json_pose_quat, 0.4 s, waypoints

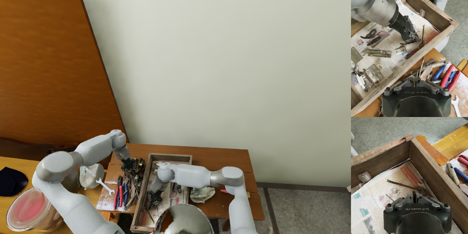R 271 187 18, -41 34 -85, 59 81 4, 8. L 414 292 136, -26 -26 -93, -72 70 0, 4. Camera -49 13 1200, 68 4 -74, 6 -100 0
{"right": {"position": [0.271, 0.187, 0.018], "rotation": [0.257, -0.290, -0.916, -0.106], "gripper": 0.008}, "left": {"position": [0.414, 0.292, 0.136], "rotation": [0.174, 0.382, -0.905, 0.072], "gripper": 0.004}}

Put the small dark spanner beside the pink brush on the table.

{"right": {"position": [0.274, 0.184, 0.025], "rotation": [0.207, -0.250, -0.916, -0.236], "gripper": 0.000}, "left": {"rotation": [0.174, 0.382, -0.905, 0.073]}}
